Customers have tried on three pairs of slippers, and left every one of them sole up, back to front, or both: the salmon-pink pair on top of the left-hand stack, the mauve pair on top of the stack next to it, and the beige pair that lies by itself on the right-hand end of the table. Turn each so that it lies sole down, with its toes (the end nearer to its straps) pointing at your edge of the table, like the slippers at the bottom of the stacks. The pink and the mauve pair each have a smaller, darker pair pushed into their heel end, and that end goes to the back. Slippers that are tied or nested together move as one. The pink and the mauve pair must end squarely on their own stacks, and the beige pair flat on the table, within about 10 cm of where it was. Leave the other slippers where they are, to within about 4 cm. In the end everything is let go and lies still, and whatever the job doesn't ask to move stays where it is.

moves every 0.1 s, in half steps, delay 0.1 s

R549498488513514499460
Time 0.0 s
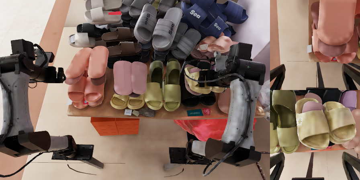C559 R583643351501588547600501496098 L403646359497588547600504499098

R600496477529530497460
R630490466542532489470
R626482462548522484487
R621484465550506471494
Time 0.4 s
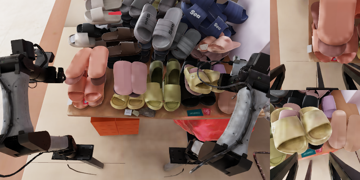C559 R602643347516579559597499475050 L403646359497588547600504499098

R616490469548494463500
R608504467540478449500
R603512466535468438500
R588534460525458428500
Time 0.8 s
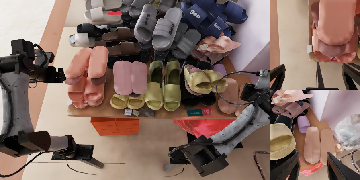C559 R629643340539554575592484464047 L403646359497588547600504499098

R574552457517452421500
R551582456506448423500
R535606457500448424500
R512622461494450427500
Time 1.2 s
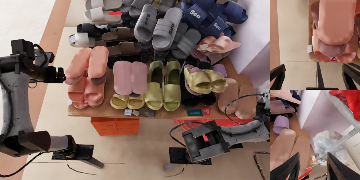C559 R647652330545529584581448474047 L403646359497588547600504499098

R495628464492454431500
R480634470490460432500
R475636473489464433500
R470640480485468435500
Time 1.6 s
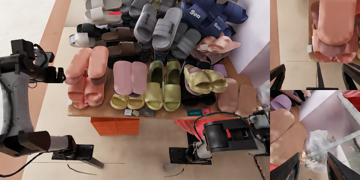C559 R651672323540518590562423488047 L403646359497588547600504499098

R472642488482472429500
R478624499480478430500
R487612505480482438500
R494580506484488449500
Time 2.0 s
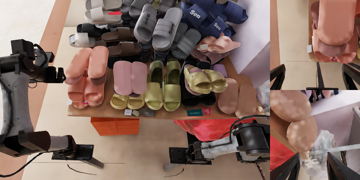C559 R648698321534514593528404504047 L403646359497588547600504499098

R498560508488490459500
R499530505491492473500
R500512504495494484500
R503498505497494488500
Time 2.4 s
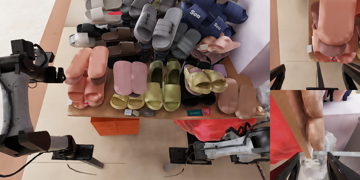C559 R647708321534514593511401511047 L403646359497588547600504499098

R503498505499496491500
R503498505499496494500
R502498503
R502498503
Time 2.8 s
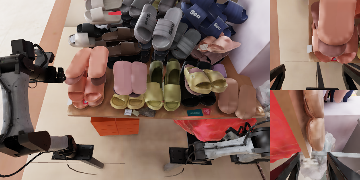C559 R648709321534514593508401512047 L403646359497588547600504499098

R500494504
R498496504
R497496502
hold
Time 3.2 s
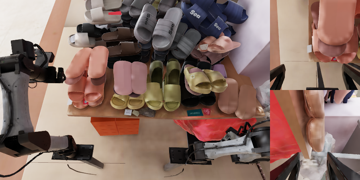C559 R648708321533514593506401513047 L403646359497588547600504499098

hold
hold
hold
R507496519502498499500
R511494540503496498500
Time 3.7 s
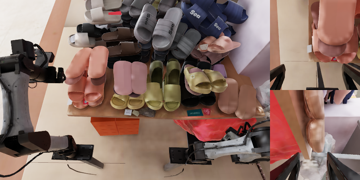C559 R647708321532514594507401512047 L403646359497588547600504499098

R518500554505494501500
R521516555504498511500
R522520545504502514500
R521518541503504512500
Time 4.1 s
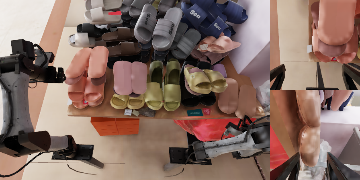C559 R649706331525510596499401510047 L403646359497588547600504499098

R521518527503508512500
R519518521500508512500
R515516510500510512500
R513514502501508509500
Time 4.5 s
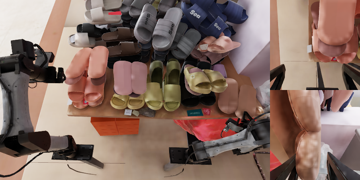C559 R650707336524509597501400509047 L403646359497588547600504499098

R510514497500508507500
R510514497500508507500
R510514497500508507500
R510514497500508507500
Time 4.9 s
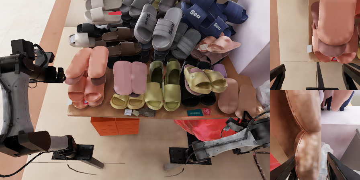C559 R651707337525509596502400509047 L403646359497588547600504499098

R508512498499506505500
R504506500
hold
hold
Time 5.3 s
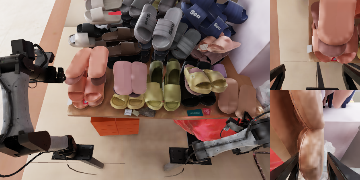C559 R652708336527510596504401510047 L403646359497588547600504499098

hold
hold
R498502501500498500465
R498500501500498500465
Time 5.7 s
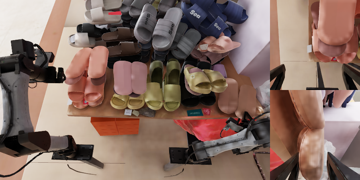C559 R652708337528510596504401510039 L403646359497588547600504499098

R497502499501500502481
R496506498500502504484
R496508498499502505484
R495510496500502507485
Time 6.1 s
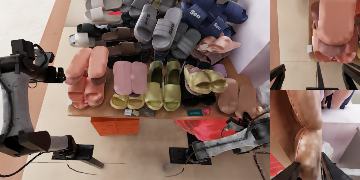C559 R652707337526509596501400509027 L403646359497588547600504499098

R496498498
R496488498502502503490
R499466498506502503490
R500446500508502502490
R504420495511502503490
R507400492514502501476
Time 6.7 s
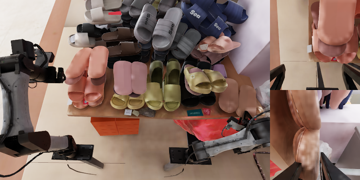C559 R652704337526508596503400508025 L403646359497588547600504499098

R511378491516500495477
R511364491516498488477
R511370491515498486490
R510384490513498486474
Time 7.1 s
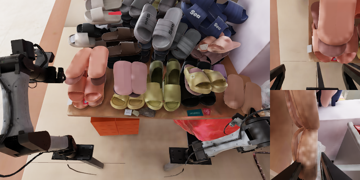C559 R653692337528503596507400502028 L403646359497588547600504499098

R508412491509498488472
R506428494506498483473
R507440496505498481474
R507444496502498480474
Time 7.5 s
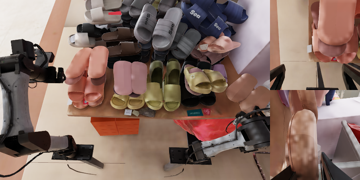C559 R654687337528501596510401498026 L403646359497588547600504499098

R507444496504498479476
R507442496503498477480
R505448497504498479480
R502468496502498487480
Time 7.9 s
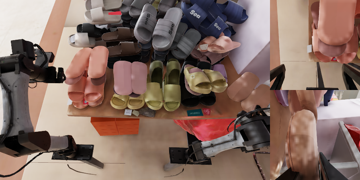C559 R654684337528500596507400498021 L403646359497588547600504499098

R502490496
R501498497
hold
hold
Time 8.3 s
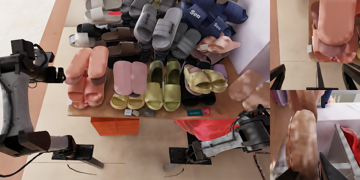C559 R654680336526497597501400497021 L403646359497588547600504499098

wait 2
R500500500505502516490
R500502500509500532490
R497504499515500558490
R493506500519498577490
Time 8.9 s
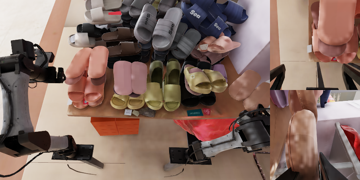C559 R654679336526497597510401495021 L403646359497588547600504499098

R491508501523498591490
R488510500525498599490
R487514501525498603490
R485518502526496608490
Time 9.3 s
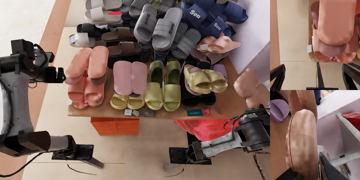C559 R655678336525497597542410486021 L403646359497588547600504499098

R482520501526498608490
R480524502525498610490
R480524502525498610490
R481522504527498609490
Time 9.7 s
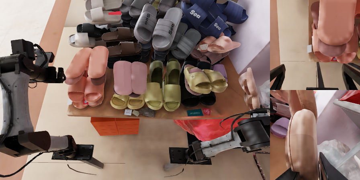C559 R654679336525497597582448477021 L403646359497588547600504499098

R481522504527500609490
R480522505527500609490
R481522504526502608490
R481522504525502606490
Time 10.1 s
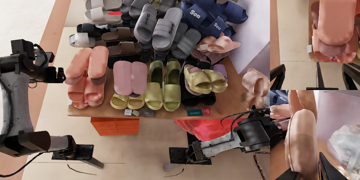C559 R654681335526498596596498474021 L403646359497588547600504499098

R481524507525504606490
R479524508525504606490
R476530510526508605490
R473534509525512603490
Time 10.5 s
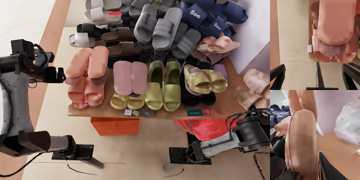C559 R653683335529500596584548475021 L403646359497588547600504499098

R459554510520524597490
R449566509514534591490
R462570510514534591490
R485564511517534589490
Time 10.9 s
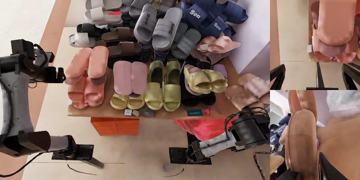C559 R647689336537506593552582474021 L403646359497588547600504499098

R511556515517532578490
R519554517517528569490
R513548514510518550490
R506538510504510530490
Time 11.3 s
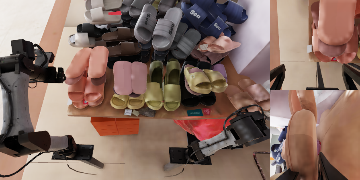C559 R647698338548515587508597478021 L403646359497588547600504499098

R502520508500504512490
R499516510
R494514510
R493514511
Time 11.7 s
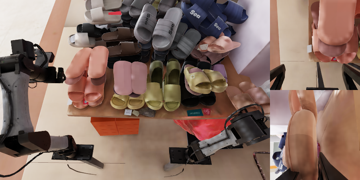C559 R648700338550518584498598480021 L403646359497588547600504499098

R493512508
R496510505
R499504503
hold
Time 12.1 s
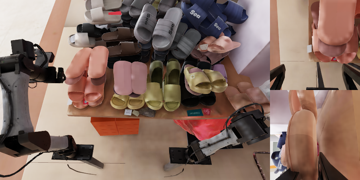C559 R647701339549520585496598479021 L403646359497588547600504499098

hold
hold
hold
hold
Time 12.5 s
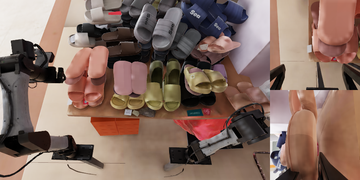C559 R647701339549519585498598479021 L403646359497588547600504499098

hold
R501508495500506500490
R503518489498514501490
R503532485495520503490
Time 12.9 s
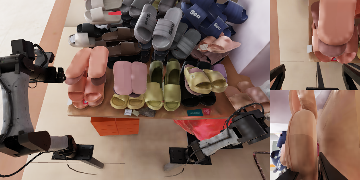C559 R648701340550518585500598479021 L403646359497588547600504499098

R500544479493522508490
R494548478494518510490
R493544481494516510490
R493538483497510511514
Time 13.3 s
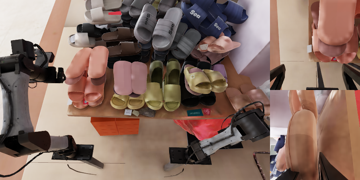C559 R649705338557518580501597477021 L403646359497588547600504499098

R490532487498508513500
R489534485499506514509
R486542485499506522500
R486550485500506523504
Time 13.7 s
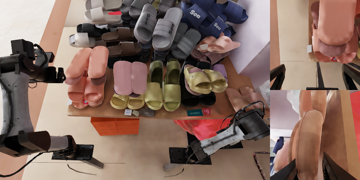C559 R650706338558518579501597477033 L403646359497588547600504499098

R487548482501508525500
R489550481501508525505
R490544483501508525500
R491538484501506522500
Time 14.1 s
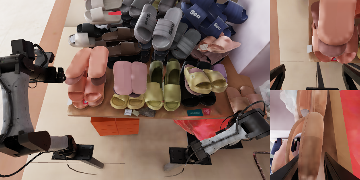C559 R649711338558521579495597477038 L403646359497588547600504499098

R491528484501506518500
R494524485500506516500
R494520485499506514500
R494520485499506514500
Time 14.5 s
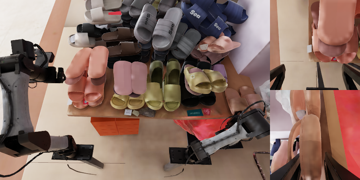C559 R648713338557523579492597478039 L403646359497588547600504499098

R494520485501506513500
R496516486500506512500
R495514487499504510500
R492512491497504506500
